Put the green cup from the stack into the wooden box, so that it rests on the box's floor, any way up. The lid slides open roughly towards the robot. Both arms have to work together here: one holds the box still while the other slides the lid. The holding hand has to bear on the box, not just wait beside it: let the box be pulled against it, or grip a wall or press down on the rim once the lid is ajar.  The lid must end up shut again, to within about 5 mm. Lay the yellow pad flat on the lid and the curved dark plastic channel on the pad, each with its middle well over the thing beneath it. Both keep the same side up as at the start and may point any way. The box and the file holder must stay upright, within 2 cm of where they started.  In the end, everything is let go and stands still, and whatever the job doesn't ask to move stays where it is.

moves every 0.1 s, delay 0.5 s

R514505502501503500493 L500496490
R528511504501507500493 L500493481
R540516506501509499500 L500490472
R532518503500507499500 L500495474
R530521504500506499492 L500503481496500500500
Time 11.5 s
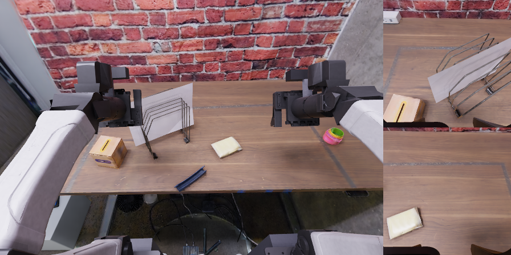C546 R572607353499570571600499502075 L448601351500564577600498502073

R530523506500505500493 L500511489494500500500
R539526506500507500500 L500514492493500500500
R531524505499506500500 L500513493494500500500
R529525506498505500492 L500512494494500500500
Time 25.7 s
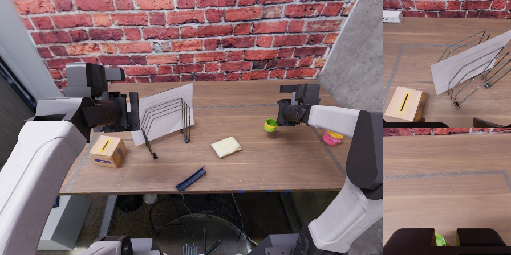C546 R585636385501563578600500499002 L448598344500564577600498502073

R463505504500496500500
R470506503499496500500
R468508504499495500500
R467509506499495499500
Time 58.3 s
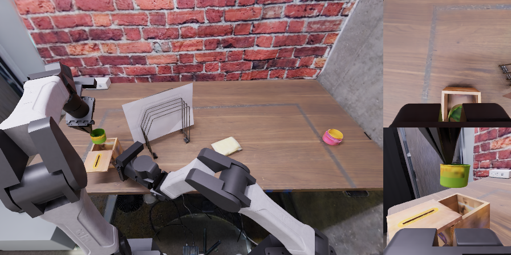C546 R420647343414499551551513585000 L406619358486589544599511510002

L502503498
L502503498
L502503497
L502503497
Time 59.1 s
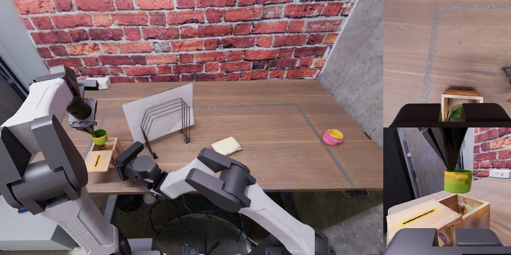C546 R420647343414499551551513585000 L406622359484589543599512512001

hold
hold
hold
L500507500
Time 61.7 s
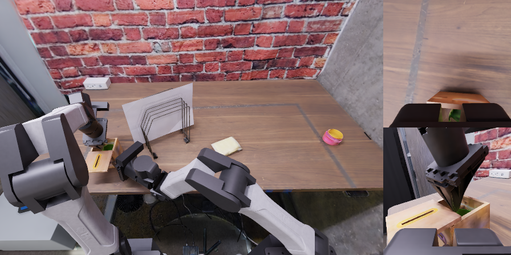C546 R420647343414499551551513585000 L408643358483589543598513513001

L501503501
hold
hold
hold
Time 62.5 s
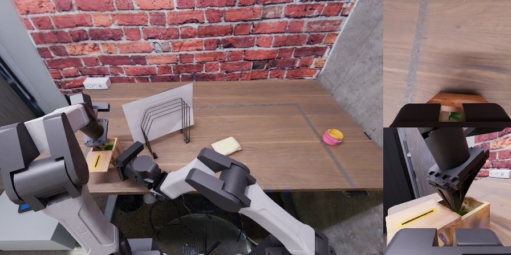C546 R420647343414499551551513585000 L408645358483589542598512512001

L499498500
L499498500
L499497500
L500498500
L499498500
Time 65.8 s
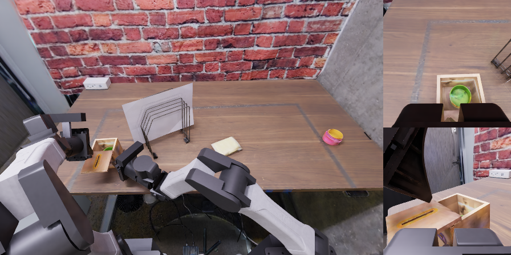C546 R420647343414499551551513585000 L407634345496567574600501504000

R499502501 L503511497
R500503500 L503511496497500498500
R500503500 L503511496497500498500
R500504500 L503511495497500498500
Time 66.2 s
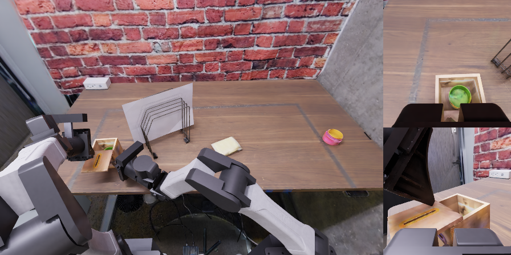C546 R420647344414499551550513585000 L407635346497568574600501504000

R501504501 L503511494497500498500
R501504501 L504511493497500498500
R501504501 L504511492496499498500
R501504501 L504510492496499498500
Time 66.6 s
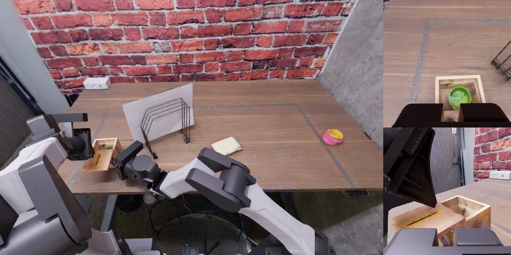C546 R420646344414498551550513585000 L407635347497567574600501504000

R501503501 L504510491495499497500
R501503501 L504510491495499497500
R501503501 L505510491495499497500
R501503501 L504510496495499497500
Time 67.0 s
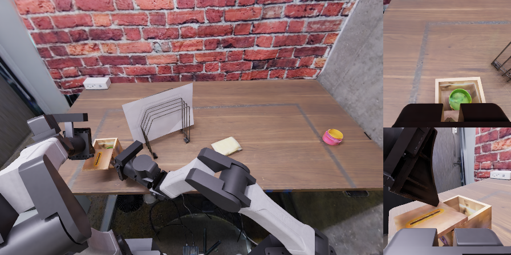C546 R420646343414498550550513586000 L407635348497566575600501503000

R501503502 L504510501495499497500
R501503502 L503510509495499498500
R500503502 L502509516495499498500
R500503501 L502509518495499497500
R500502501 L502509515495499497500
R500502502 L503509511495499497500
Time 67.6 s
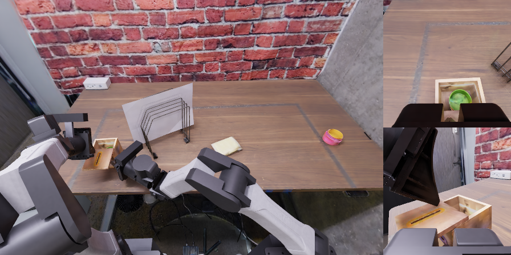C546 R420646343414499550550513586000 L407635349497565576600501503000

R500503501 L503510504495499497500
R500503502 L503510502495499497500
R501503502 L503510502495499497500
R501502502 L503509504495499497500
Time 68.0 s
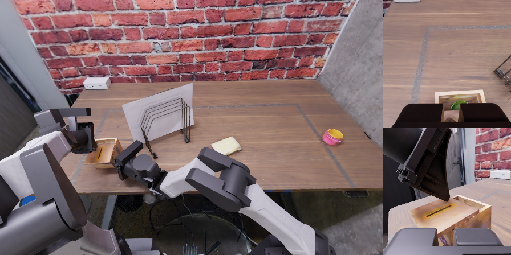C546 R420646344414499550550513586000 L406635356497565576600502503000

R501502502 L503509504495499497500
R501502502 L503509504495499497500
R501502502 L503509503495499498500
R501502501 L503509500495499498500
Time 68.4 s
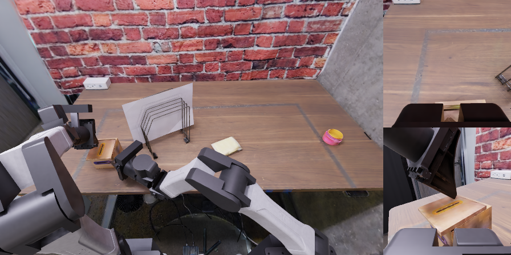C546 R419646344413499550549513586000 L406635359497565576600502503000

L504509497496500498500
L504509496496500497500
L504510496496500497500
L504510496496500497500
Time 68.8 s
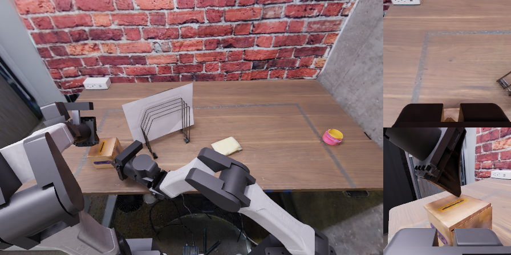C546 R419646344413499550549513586000 L406635362497565576600501503000

L504510496496500497500
L504510496496500497500
L504509496496500497500
L504510496496500497500
L504510496496500497500
L504509496496500497500
L504509496496500497500
L504510496496500497500
R501500496 L502503501497500498500
R501500491 L500497505499500499500
R501500492 L500489507501500500500
R501500491 L499483507503500501500
R500497492 L499479508504500501500
R499497492 L499475508506501502500
R499496492 L499472508507501502500
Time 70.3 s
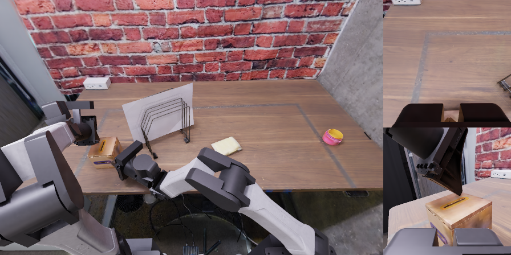C546 R420647344414499550550513586000 L406635363496566575600501504000

R499496492 L498469508508501503500
R499496493 L498466508508501503500
R498493494 L498463507509501503500
R497490495 L498460507510501504500
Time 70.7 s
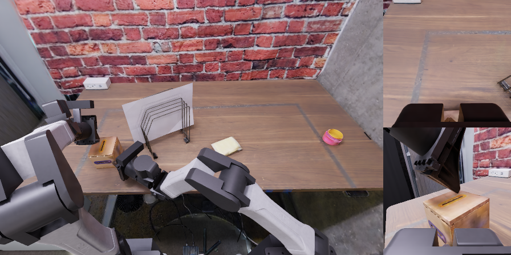C546 R420648344414500551551513585000 L406635363496567574600501505000

R497490497 L498458508511501504500
R498491499 L497458510511501505500
R499492500 L496458512512501505500
R499492500 L495458514513501506500
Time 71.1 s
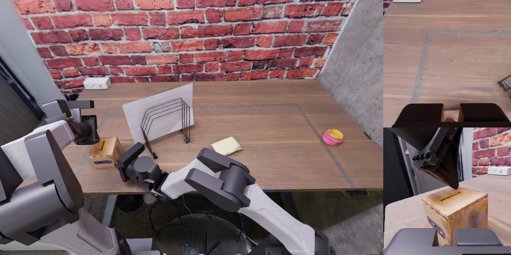C546 R421650343414501552551513585000 L406635362496567574600501505000

R499493500 L494458514513501506500
R499493500 L494458514513501506500
R499493500 L494458514513501506500
R500494501 L494461514512501505500
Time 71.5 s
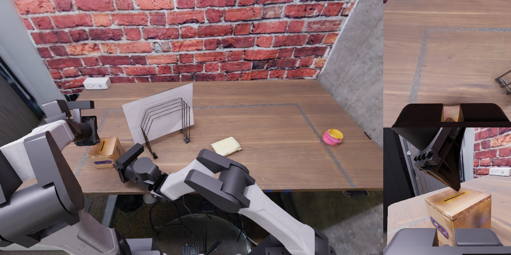C546 R421649343414500551551513585000 L407635361497569573600500505000

R500496500 L495469513510501504500
R500499500 L497482510507501503500
L499495505503501501500
R500502500 L500502502
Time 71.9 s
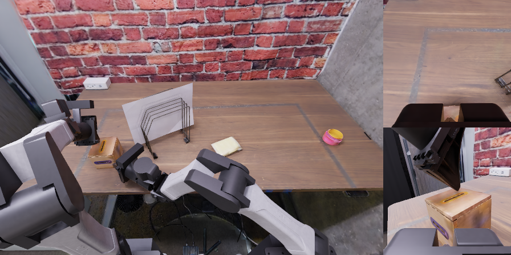C546 R421648343414500551551513585000 L407632361496567574600501505000

R500502501 L501503501
R500502500 L500504500
R500502500 L500504500
R500502500 L500504500
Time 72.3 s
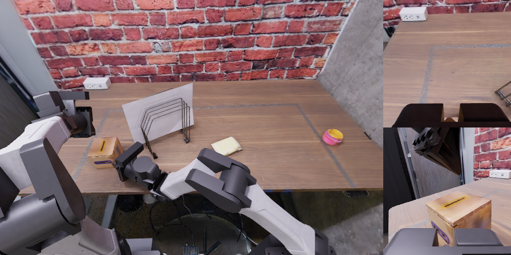C546 R420647343414499551550513585000 L405624364493560580600505505000

R500502500 L500504500
L500504500
L500504500
L500504500
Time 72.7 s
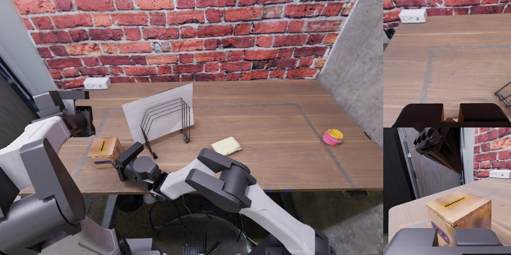C546 R420647343414499551550513585000 L405623365494559580600505504000

L500504500
R511503490500500499514 L505497489498497499500
R522503480500501498505 L511490479497495498500
R520501480 L511490479497495498500
R523492490500502498500 L509492482498496499500
R529485503500503497508 L505498487498497499500
R541486510500505494508 L504505489496497499500
R531488513500505496505 L504506489496498499500
R533496516500505493500 L503505490496498499500
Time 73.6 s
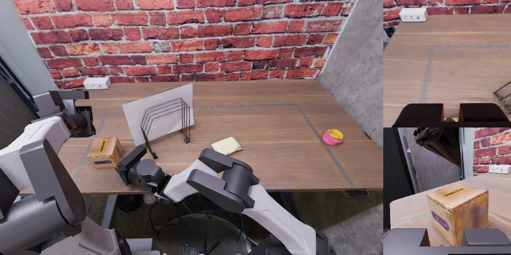C546 R426652338414505551551513585000 L407622363493560580600504506000

R537507514498505489505 L503504491497499500500
R546513512497505485506 L502500494
R536510511497504488500 L501498497
R536507512497504488504 L500498500
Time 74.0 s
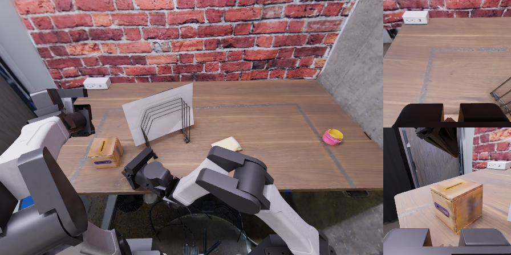C546 R435646337415507552552512584006 L407620362492559580600504507000

R539508511497504488505
R547511510496505485500
R537511509496504488500
R537510509495504487506
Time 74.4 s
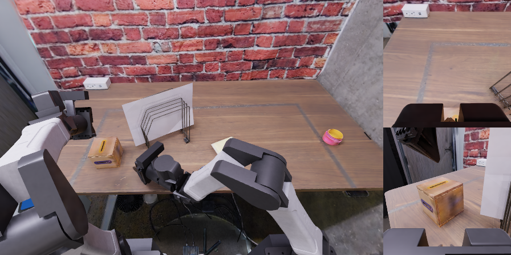C546 R446646340419515556557509581012 L408621359491562578600503508000

R539512509494504487506
R548514509492504485500
R539512508494503487500
R539512508492503487505
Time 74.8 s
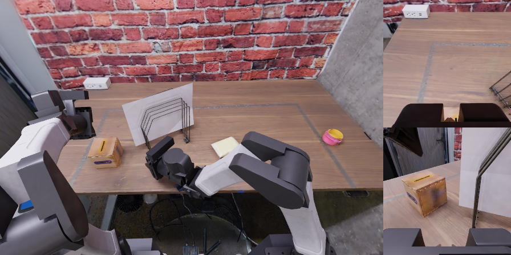C546 R457645343423524560562505578016 L408621359491562578600503509000

R540514506491503486506
R547515507489504485500
R540515506490504487500
R540515505489504488506
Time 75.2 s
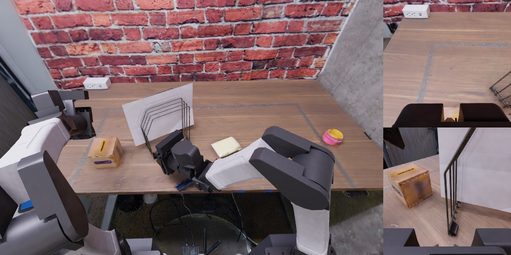C546 R469645347430533563567503574022 L408621359491562578600503509000

R541516504487504487506
R546513507486505486500
R549508512485507487506
R546503514485507488506
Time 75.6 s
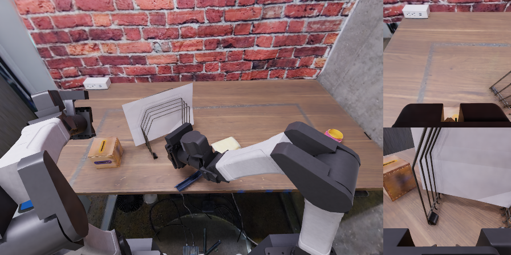C546 R480644352437543565572501570028 L408621359491562578600503509000

R541501511485506489500
R542502509484506489505
R544504507483506489507
R543504506483506489500
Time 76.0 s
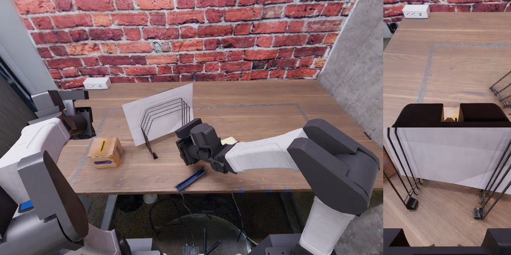C546 R493647355447557563577501564037 L408621359491562578600503509000

R544505507483506489506
R544507506482506489506
R543511505481506489500
R545517504479507488505
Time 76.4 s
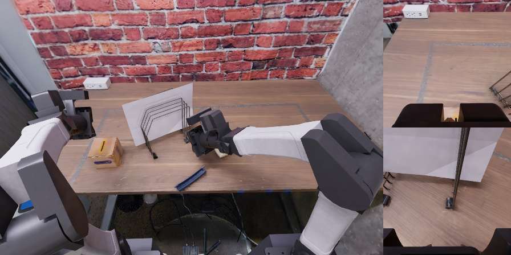C546 R505646361458568560583502556047 L408621359491562578600504509000

R544519501479506488507
R541518499480506489500
R532516496483504491500
R522521494486502493500
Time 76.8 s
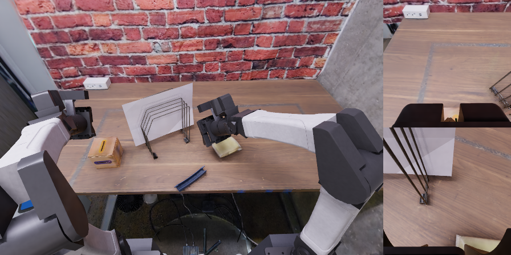C546 R518641367468577556588501548052 L408621359491561579600504508000

R515526494489501494500
R512529495491500495500
R510525498493500496500
R508523499495500497500
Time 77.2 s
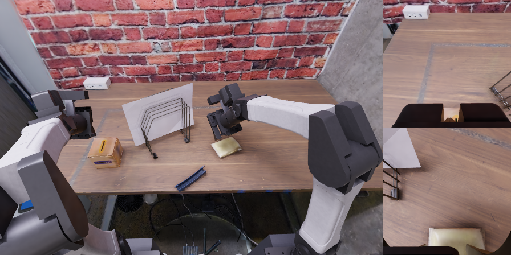C546 R530642371480586546592500540059 L408621359491561579600504508000

R507522499496500498500
R506523499496500498500
R506526499496500498500
R505527500496500498500
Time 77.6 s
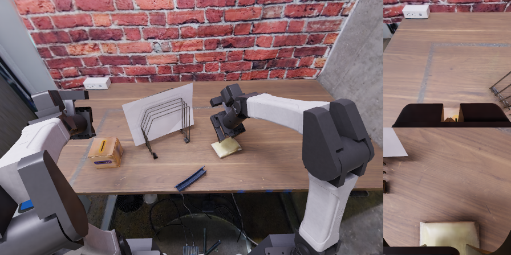C546 R532646369483590541592500540059 L408621359491561578600504508000

R505526500496500498500
R505522500497500498500
R505519500497500498500
R505517500497500498500
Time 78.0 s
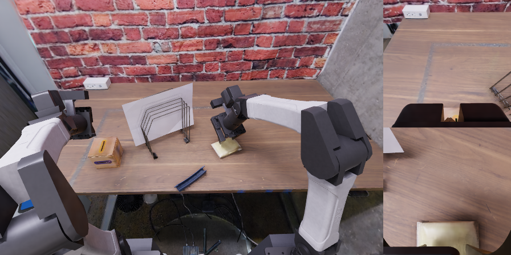C546 R533648369483590540592499540059 L408621359491561578600504508000

R505516500497500498500
R504516500497500499500
R504516500497500499500
R504514499497500499500
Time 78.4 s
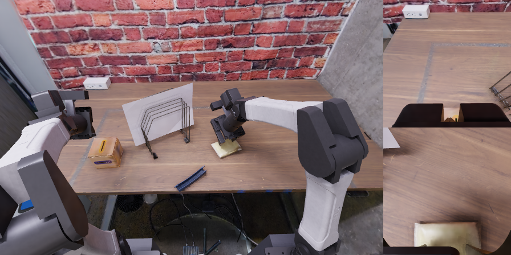C546 R533650369483590540592499540059 L408621359491561578600504508000

R503510498
R503509498
R503508498
R503508498
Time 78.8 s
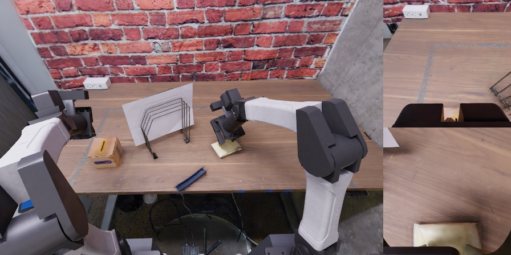C546 R533652370484591539592499540059 L408621359491561578600504508000

R502507498
R502507498
R502507498
R502507498
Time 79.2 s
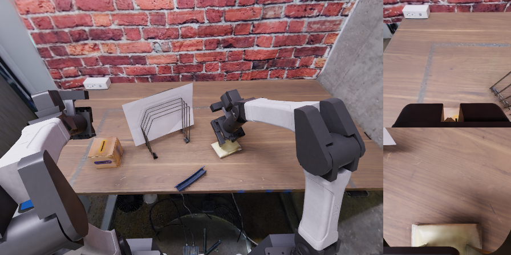C546 R533652370483591538592500540059 L408621359491561578600504508000

R502507498
R502507498
R502507498
R502507498
R502507498
R502507497499493498500
R502507496499485498500
R503507495499479498500
R503507494498475498500
R502508492498473498500
R502508490497472497500
R502508488497472496500
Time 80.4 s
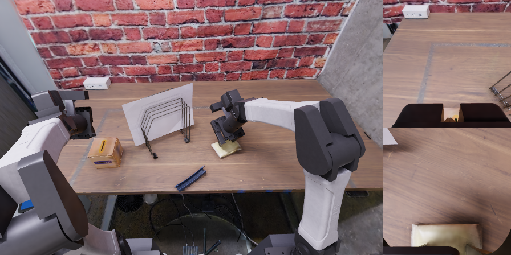C546 R533652370481591538590500544059 L408621359491561578600504508000

R503508487496472496500
R504508485495471495500
R505508483494471495500
R506509482494479495500
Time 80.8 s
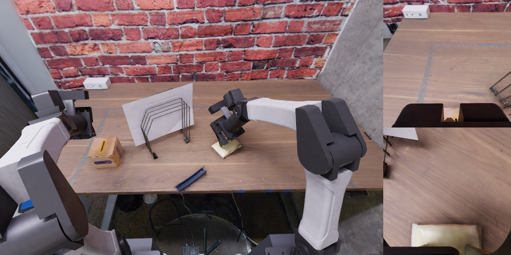C546 R533652371472589535577499564059 L408621359491561578600504508000

R507509481493487495500
R509509481492493494500
R510509480491497494500
R510499480491499494500
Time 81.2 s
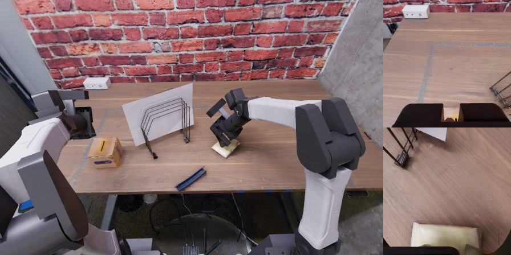C546 R532652372463588530558496582059 L408621359491561578600504508000

R511488480491499494500
R516478477491500494500
R520468478493501496500
R521464482497501498500
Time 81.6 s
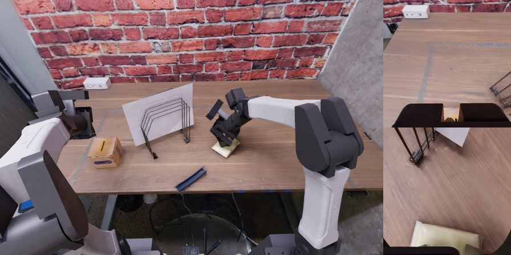C546 R531652372460587527548495587059 L408621359491561578600504508000

R519461487
R516460490504500501500
R510461493506500502500
R506465494505499502500
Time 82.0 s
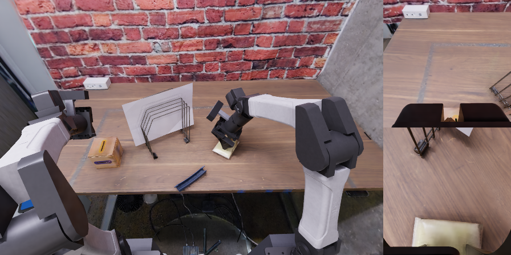C546 R535652367465592519547500588059 L408621359491561578600504508000

R504469495505500502500
R503470496505500502500
R503469496506500503500
R503468497506500503500
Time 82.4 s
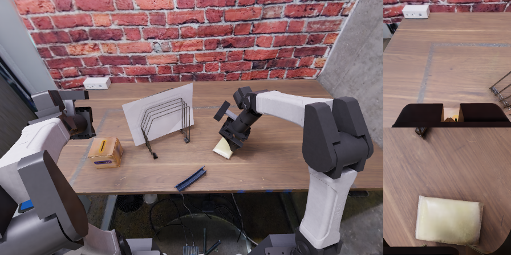C546 R542648363467593516548502588059 L408621359491561578600504508000

R502469498506500503500
R499471499506500503500
R496473500506500503500
R495473500506500503500
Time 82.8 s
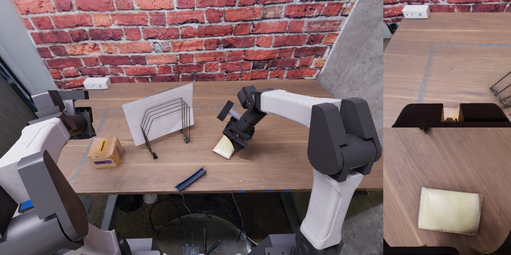C546 R545647361468593515548503588059 L408621359491561578600504508000

R495473501507500504500
R495473501507500504500
R495475501506500503500
R495483502504500503500
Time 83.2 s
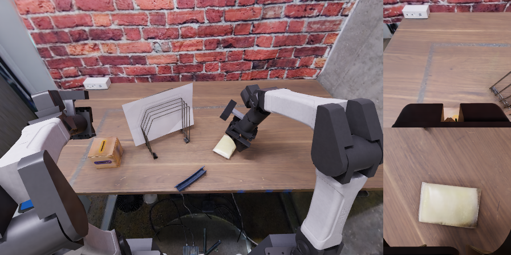C546 R547646361468594514548503588059 L408621359491561578600504508000

R496492501
R497498501
R497499501
R498499502
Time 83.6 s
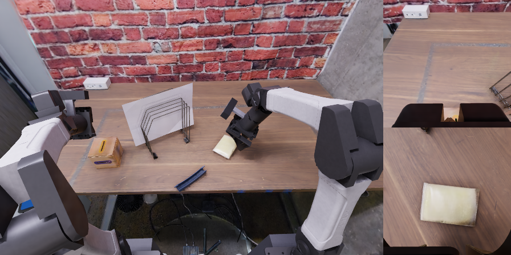C546 R546641361467592519548500588059 L408621359491561578600504508000

R498499502
R499499503
R500499502
hold
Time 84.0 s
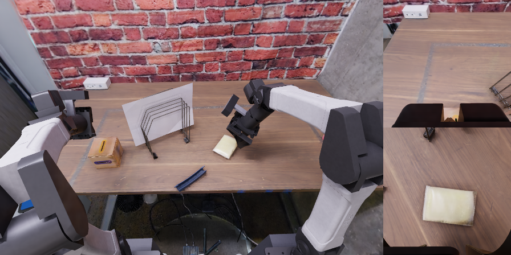C546 R546639360465592519547500588059 L408621359491561578600504508000

hold
hold
hold
hold
hold
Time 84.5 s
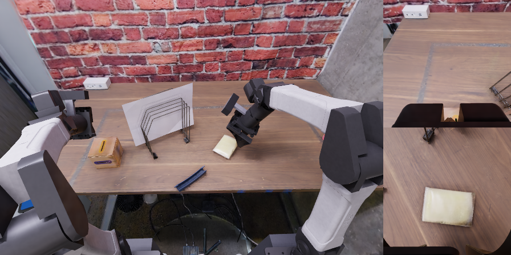C546 R546638361465591520548499588059 L408621359491561578600504508000

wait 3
R504489497 L514496495501502502506
R509475495 L528493491502505505506
R512463493 L540491485503507507506
R513466494 L531488486504505507506
R515463490 L526486486505503509507
R515460487 L526489485504503509506
R516455486 L532492481503503510505
R514462488 L525493485503503508500
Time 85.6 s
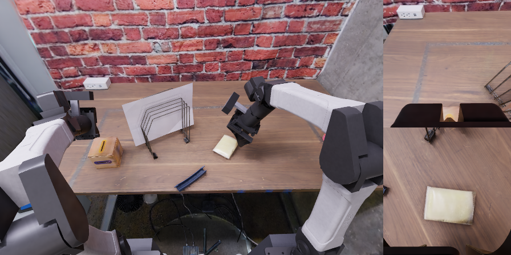C546 R546634361465592519548500588059 L416621358495561579600505502000

R514462486 L524493485503502509505
R515462485 L525496484502502509505
R516458485 L531498482502503510500
R514466487 L524497485502502508500
